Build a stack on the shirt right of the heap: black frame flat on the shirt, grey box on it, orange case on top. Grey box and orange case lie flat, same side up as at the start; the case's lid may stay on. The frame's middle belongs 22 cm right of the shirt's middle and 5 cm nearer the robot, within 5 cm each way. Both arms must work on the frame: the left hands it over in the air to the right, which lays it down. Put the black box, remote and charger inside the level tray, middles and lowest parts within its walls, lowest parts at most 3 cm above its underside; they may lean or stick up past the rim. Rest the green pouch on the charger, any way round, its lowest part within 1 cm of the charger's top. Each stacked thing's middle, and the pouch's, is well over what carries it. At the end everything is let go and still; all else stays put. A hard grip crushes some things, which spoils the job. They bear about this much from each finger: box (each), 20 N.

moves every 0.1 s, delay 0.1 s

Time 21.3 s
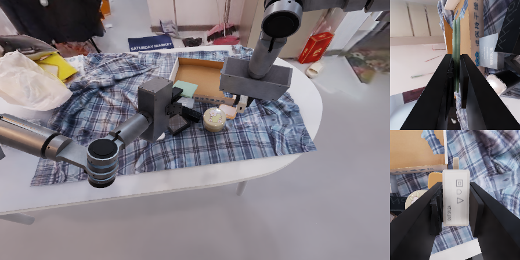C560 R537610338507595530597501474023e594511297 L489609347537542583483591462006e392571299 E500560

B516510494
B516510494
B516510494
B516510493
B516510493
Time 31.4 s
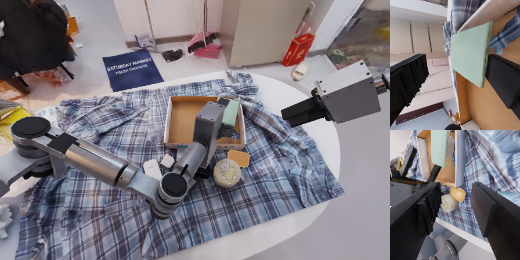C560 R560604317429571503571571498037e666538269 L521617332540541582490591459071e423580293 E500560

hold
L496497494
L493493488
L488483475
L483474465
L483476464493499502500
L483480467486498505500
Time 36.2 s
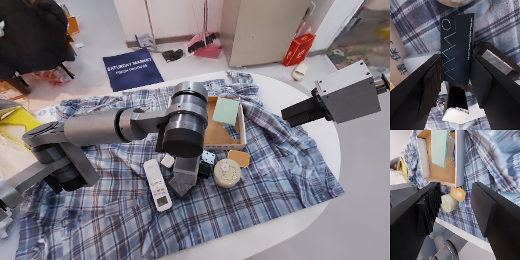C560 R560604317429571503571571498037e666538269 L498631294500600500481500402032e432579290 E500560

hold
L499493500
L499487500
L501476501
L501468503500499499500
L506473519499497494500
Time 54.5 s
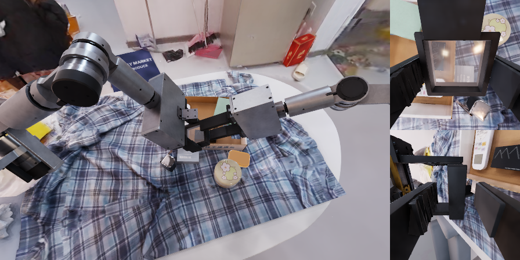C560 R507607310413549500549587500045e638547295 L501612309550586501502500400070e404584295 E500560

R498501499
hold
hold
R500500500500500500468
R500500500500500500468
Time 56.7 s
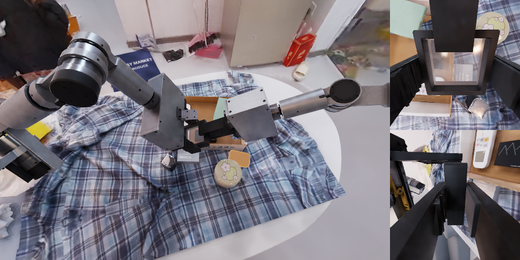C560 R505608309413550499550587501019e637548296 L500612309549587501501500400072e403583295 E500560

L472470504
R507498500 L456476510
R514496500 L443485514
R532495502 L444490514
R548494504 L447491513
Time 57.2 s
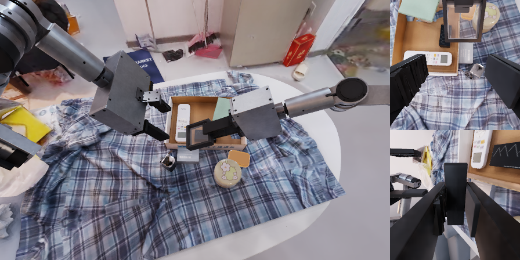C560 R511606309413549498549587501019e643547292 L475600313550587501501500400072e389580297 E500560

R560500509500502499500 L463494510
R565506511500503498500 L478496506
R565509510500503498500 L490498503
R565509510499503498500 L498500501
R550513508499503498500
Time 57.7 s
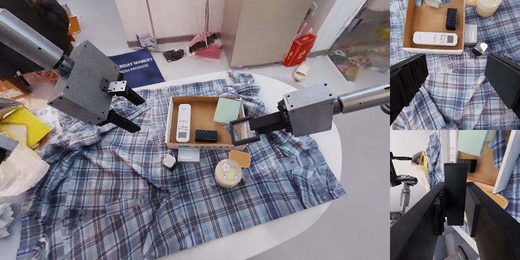C560 R541608313414551501551586500019e661546277 L465598316550587501502500400072e379579295 E500560

R535517507
R517518503
R505519500
R500511499
R500503499
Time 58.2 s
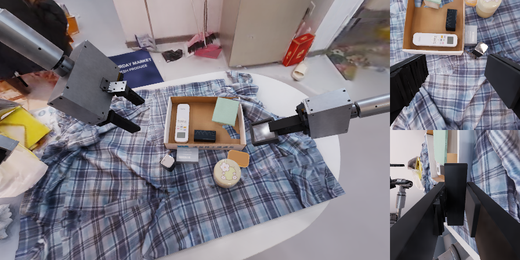C560 R554617316415552503552585498019e665546271 L465598316550587501502500400072e379579295 E500560

hold
hold
R499507500
R498513500
R498519499
R499522499
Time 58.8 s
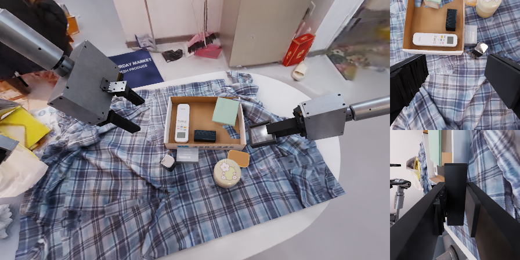C560 R553620316415552503552585499019e664547272 L465598316550587501502500400072e379579295 E500560

R500518499
R500512499
R500505500e501508498
Re502507497
hold
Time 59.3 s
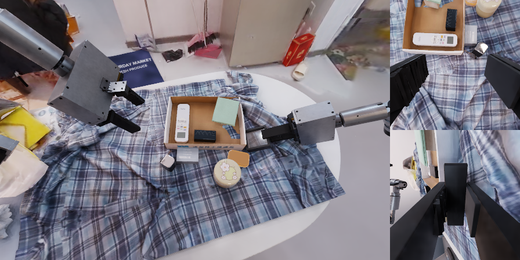C560 R552627316415552503552585499019e663551274 L465598316550587501502500400072e379579295 E500560

hold
hold
R500500500500500499540
R500500500500500499540
R500499500500500500518
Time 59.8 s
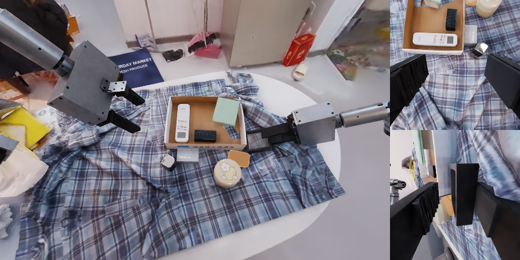C560 R553627316415553502553585498050e663551274 L465598316550587501501500400072e379579295 E500560

hold
hold
hold
R508499500
R515498499
R518497500
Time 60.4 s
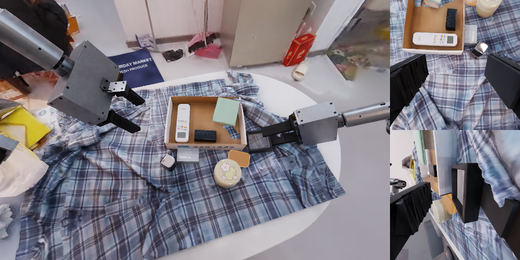C560 R555627316415553502553585499059e663551273 L465598316550587501502500400072e379579295 E500560

R518498500
R510499500
R503500500
hold
hold
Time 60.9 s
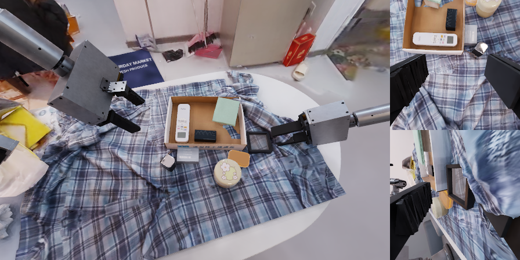C560 R560626316415553503553585498059e666548270 L465598316550587501501500400072e379579295 E500560

R501493500
R502486500
R501475500500500499500
R500467500501500498500
R483475498501500490500
R465483495500500483500
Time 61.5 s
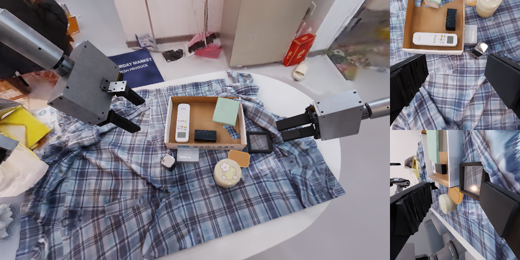C560 R560616315418557502557582497059e666545269 L465598316550587501501500400072e379579295 E500560

R447489494502499478500
R440496494502499474500
R431496493502499472500e414489576
R428495493503499471500e389479572
R430494491503497473500
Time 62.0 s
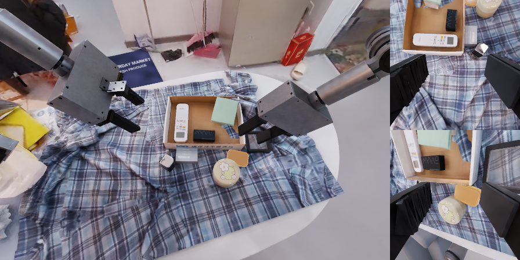C560 R529614310455589501589545494059e633543293 L464598316550587501502500400072e378579295 E500560

R434497489501498474500
R436498488500498476500
R441499488499498477500
R459509493499500485500
R474518495500501491500
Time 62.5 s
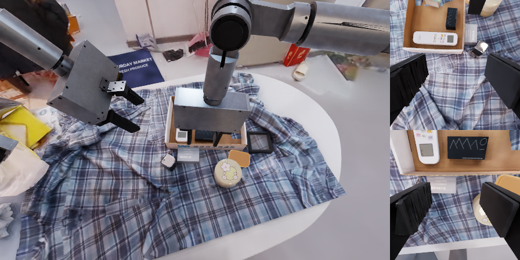C560 R499614304495600500600505497060e579537302 L464598316550587501502500400072e378579295 E500560

R490519497500500495500
R497517498
R501510499
R501503500
hold
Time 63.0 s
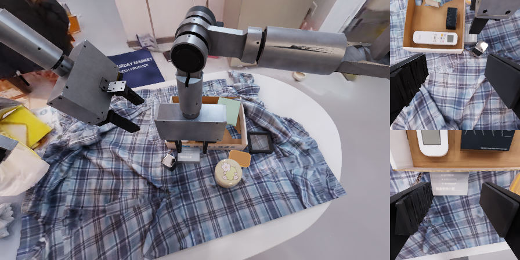C560 R498621304500600500600500496060e568540299 L464598316550587501502500400072e378579295 E500560

hold
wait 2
R502506500500500500512
R503512499500499500512
R500516500
R496518502
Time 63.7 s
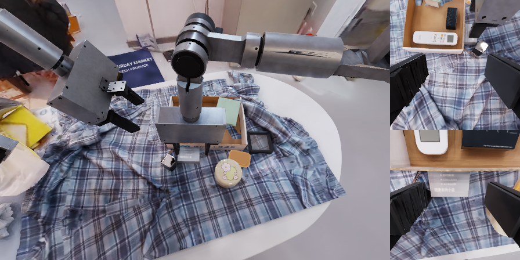C560 R498625304500600500600500497071e567542298 L464598316550587501502500400072e378579295 E500560

R493513502
R491509502
R495505502
hold
hold
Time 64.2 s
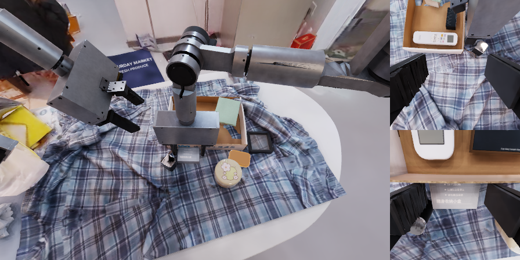C560 R496630306500600500600500497071e565545297 L464598316550587501502500400072e378579295 E500560

hold
R500503499
R499507498
R499509498
R500510499
R500510499
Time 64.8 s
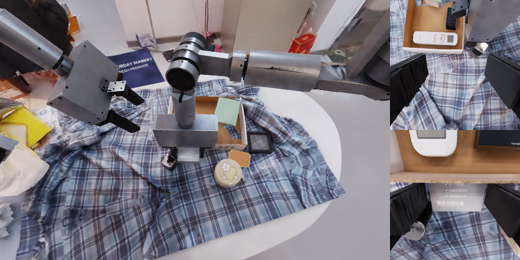C560 R495633305500600500600500497071e564546297 L464598316550587501502500400072e378579295 E500560

R501509500
R501505500
hold
hold
hold
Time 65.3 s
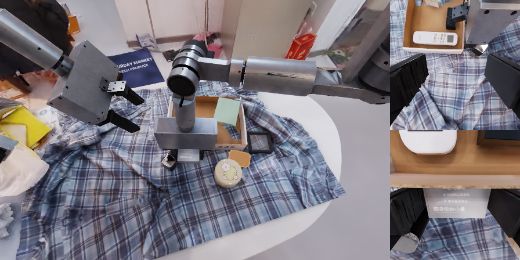C560 R495635305500600500600500497071e564548297 L464598316550587501502500400072e378579295 E500560

R500500500500500501495
R500500500500500501495
R500500500500500500495
R500500500500500500495
R500500500500500500495
hold
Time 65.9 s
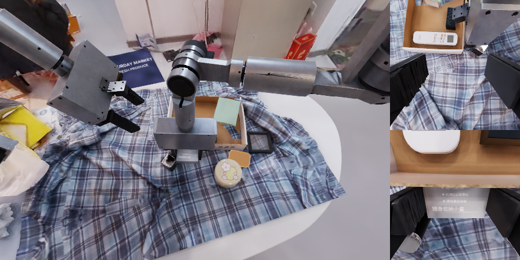C560 R494635305499600500600501497062e564548297 L464598316550587501502500400072e378579295 E500560

hold
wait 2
R502493499
R502487498
R501473498
R502462499
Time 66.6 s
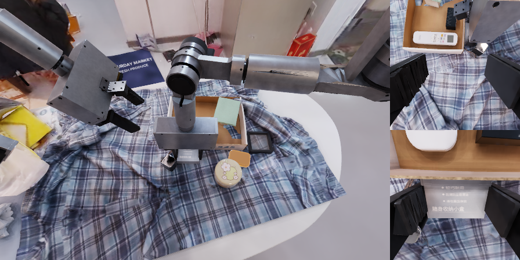C560 R495632304500600500600500498061e566546298 L464598316550587501502500400072e378579295 E500560

R513466503501489501500
R525474505501479501500
R539486509501469500500
R547495511500461500500
R552499512500459499500
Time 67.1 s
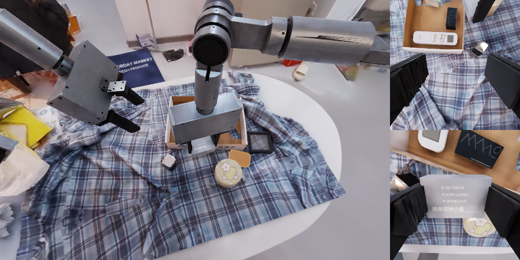C560 R510619306499600500590500544061e581537302 L464598316550587501502500400072e378579295 E500560

R552499512500459500500
R552500512500460500500
R552500512501459500500
R551500511501460500500
R549501511500462500500
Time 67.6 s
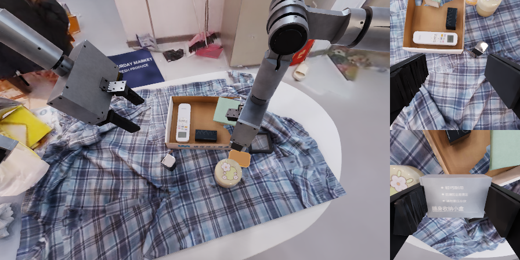C560 R535619312499600501537500593061e604536304 L464598316550587501502500400072e378579295 E500560

R537506508500471500500
R528511506500480500500
R514514503500490499500
R504516501
R500509500
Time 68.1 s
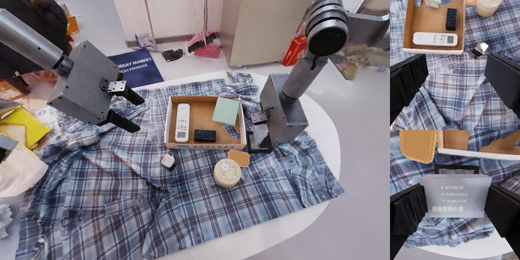C560 R550623315499600501497499600061e619537302 L464598316550587501502500400072e378579295 E500560

hold
hold
hold
R501507501501502501500
R502514501501503501500
R502513500
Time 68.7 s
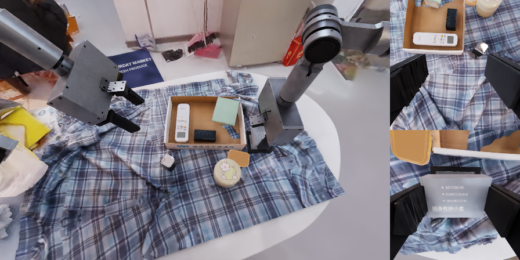C560 R549627315499600502499498600061e619539303 L464598316550587501502500400072e378579295 E500560

R501511500
R500506500
R500502499
hold
hold
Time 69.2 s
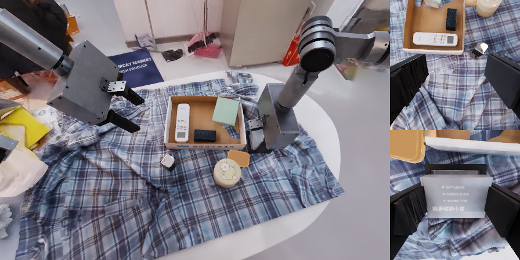C560 R550630315499600501500499600061e619541303 L464598316550587501502500400072e378579295 E500560

R500500500500501500511
R500500500500501500511
hold
hold
hold
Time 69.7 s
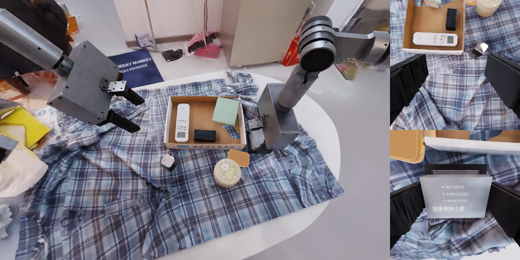C560 R550630315499600501500499600072e619540303 L464598316550587501502500400072e378579295 E500560

hold
R500492500
R500484500
R499472500500503500500
R497462499500507500500
R492471496500519501500
R489483493500530501500
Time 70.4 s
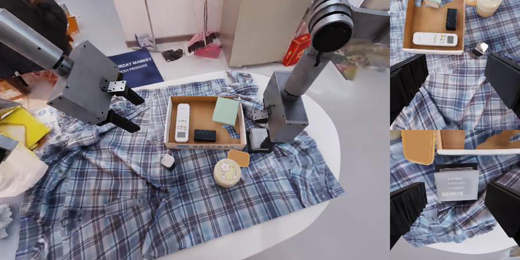C560 R549617315499600501517499599072e618535302 L464598316550587501502500400072e378579295 E500560

R487492490500538500500
R484497488500542500500
R484500487500543500500
R485500488500544500500
R484499488499544500500
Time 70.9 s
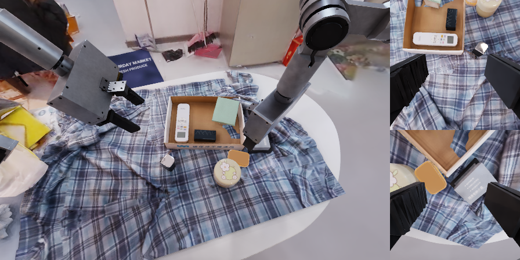C560 R542616309500600501578500563072e612533303 L464598316550587501502500400072e378579295 E500560

R484499488499543500500
R485499488500541500500
R486500489500539500500
R489505492500529501500
R493510494500520500500e492498500
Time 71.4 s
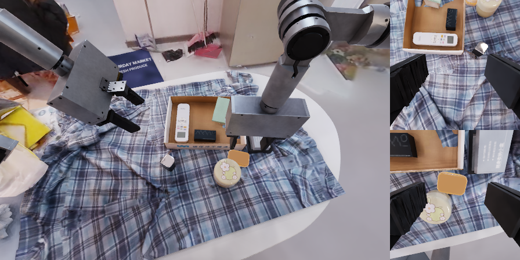C560 R534616303500600500599500489072e605532304 L464598316550587501502500400072e378579295 E500560

R497515496500510500500e494501500
R499517499
R500510500
R501503499
hold
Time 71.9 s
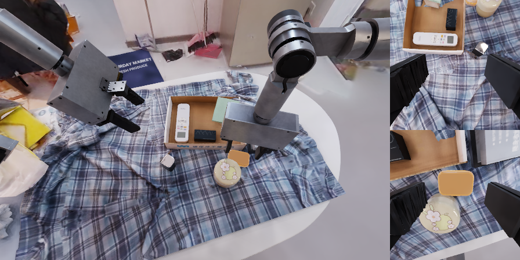C560 R533622302499600500597501477072e603534304 L464598316550587501502500400072e378579295 E500560

hold
R499508500
R499517499
R501520499
R501518499
R500510499
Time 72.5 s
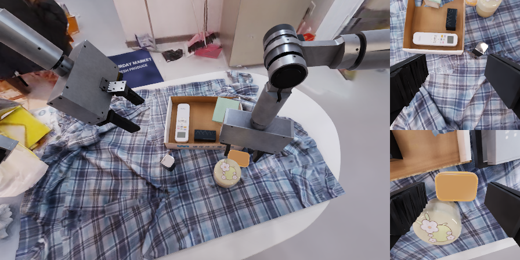C560 R533628302499600500597501476072e602536305 L464598316550587501502500400072e378579295 E500560

R500503499
hold
hold
R500503500
R500507500499500499500
R500509500
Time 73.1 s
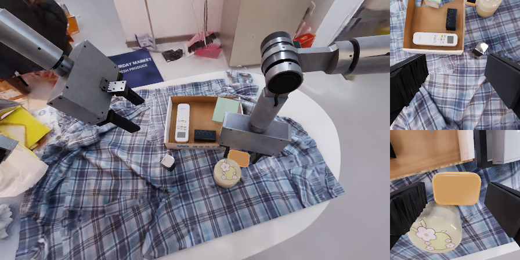C560 R533630302499600500597501476072e602538305 L464598316550587501502500400072e378579295 E500560

R500510500
R500510500
R500509499
R500504499
R500501500
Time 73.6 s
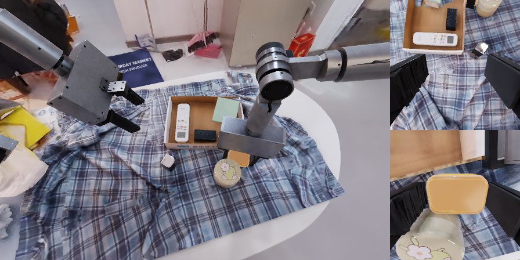C560 R533635302500600499597500476072e601540305 L464598316550587501502500400072e378579295 E500560

hold
hold
hold
R501500500500500500488
R500500500500500500488
R500500500500500500495
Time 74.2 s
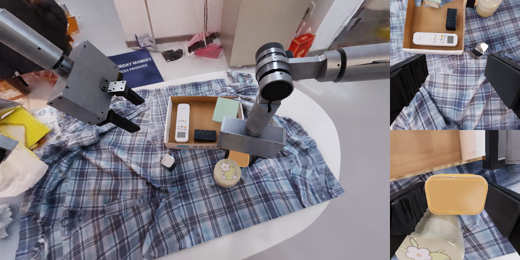C560 R533635302500600499597500476064e601540305 L464598316550587501502500400072e378579295 E500560

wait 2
R502493500500500500506
R504487500
R504475501
R504465501
R504471504501490501500
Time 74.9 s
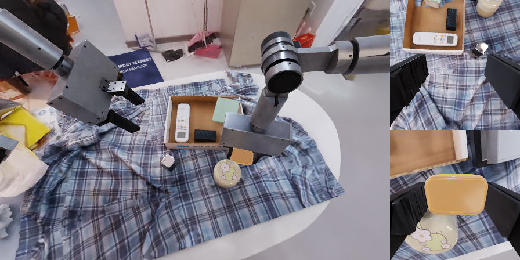C560 R534628301501600499597499477064e603537305 L464598316550587501502500400072e378579295 E500560

R507478506501481501500
R510487509500471500500
R511494511500462500500
R513498511500460500500
R513500511500460500500
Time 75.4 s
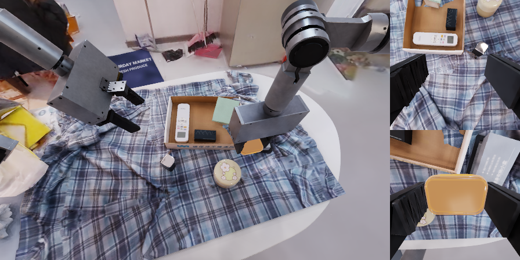C560 R539619305500600500596500530064e608533304 L464598316550587501502500400072e378579295 E500560

R513501511500459500500
R513501511500459500500
R513501512500459500500
R512501511500459500500
R511501510500463500500
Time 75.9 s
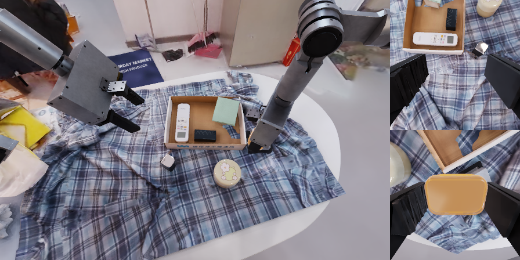C560 R546620311500600500544500590064e615534303 L464598316550587501502500400072e378579295 E500560

R511501509500467500500
R508500506500478500500
R505500504500488500500
R502500502500494500500
hold
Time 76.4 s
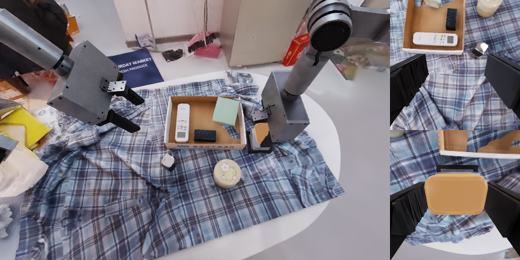C560 R550620315500600500499500600064e619535302 L464598316550587501502500400072e378579295 E500560

hold
hold
R502506500499502502500
R503513501497503504500
R503513500498502502500
R502511500
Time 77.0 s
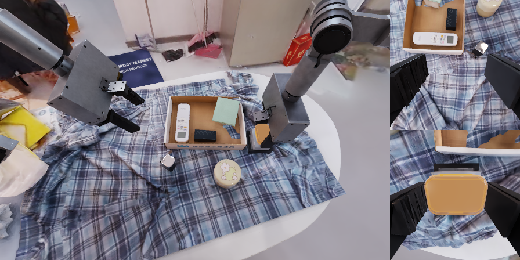C560 R551624315497600498502502600064e621537302 L464598316550587501502500400072e378579295 E500560

R501506500
hold
hold
hold
R500500500500500500514
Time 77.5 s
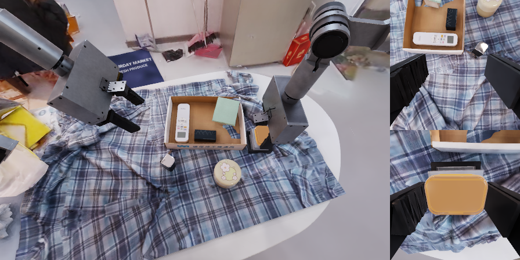C560 R551625315497600498503502600064e621538302 L464598316550587501502500400072e378579295 E500560

R500500500500500500509
hold
hold
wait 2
R500494500
R500488500
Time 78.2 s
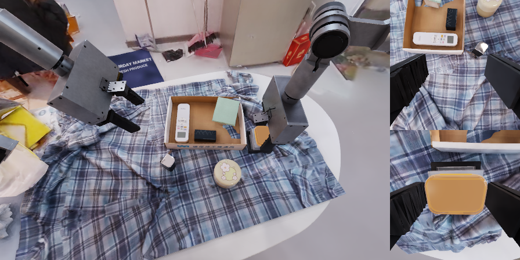C560 R551625315497600498503502600072e622537302 L464598316550587501502500400072e378579295 E500560

R502474499
R505462498
R513461497
R521466495
R518476496
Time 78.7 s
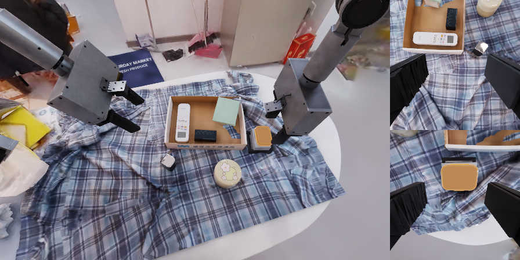C560 R556608313497600498502502600072e626531299 L464598316550587501502500400072e378579295 E500560

R511485498
R505493499
hold
hold
hold
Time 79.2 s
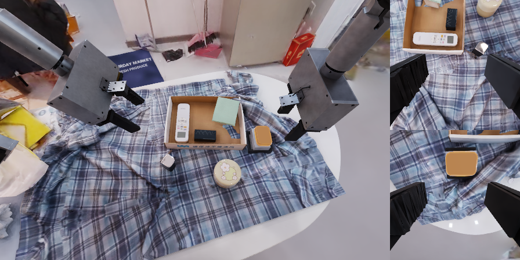C560 R559604313497600498502502600072e630529297 L464598316550587501502500400072e378579295 E500560

hold
hold
hold
hold
hold
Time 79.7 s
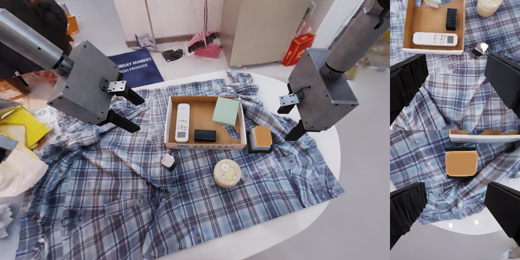C560 R559604313497600498502502600072e630529297 L464598316550587501502500400072e378579295 E500560

hold
hold
hold
hold
hold
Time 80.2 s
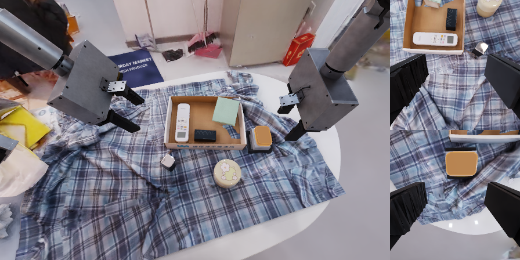C560 R559604313497600498502502600072e630529297 L464598316550587501502500400072e378579295 E500560

done
